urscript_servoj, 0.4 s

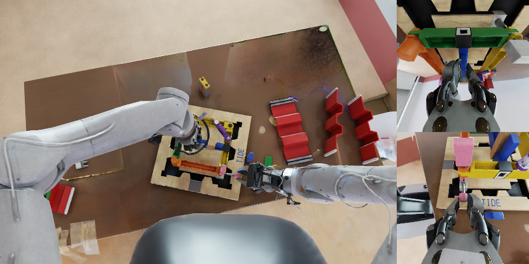R joints 16 -57 -78 -97 -23 -5 -42, 323 -112 58, 12 85 -51, 99 -14 0, 18. L joints -2 -67 16 -82 -160 35 48, 421 29 116, -3 -26 -96, 99 -15 1, 10. Camera 190 16 1005, 28 1 -96, 4 -100 0
servoj([0.2743, -0.9874, -1.3577, -1.6979, -0.3943, -0.0883, -0.7349]) # right
rq_move(218) # right
servoj([-0.0425, -1.1677, 0.2753, -1.4388, -2.7850, 0.6195, 0.8360]) # left
rq_move(233) # left

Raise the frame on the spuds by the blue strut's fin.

servoj([0.2943, -1.0098, -1.3436, -1.7344, -0.3535, -0.0724, -0.6787]) # right
rq_move(230) # right
rq_move(255) # left
